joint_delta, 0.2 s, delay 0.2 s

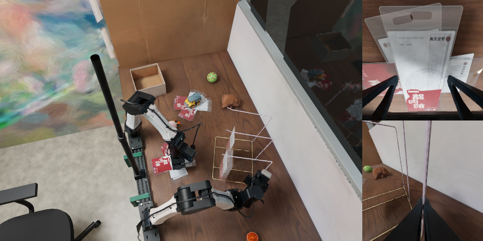R joints -4 126 72 42 -41 -7, 568 -175 149, 78 61 -16, 62 -79 -1, 3. L joints -48 104 58 -44 1 -45, 200 30 21, -1 0 -100, -4 -100 0, 91. Camera 101 -458 1240, 13 51 -85, 97 -24 0

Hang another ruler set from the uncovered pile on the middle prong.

R500500500500500500497 L501510499502497500498
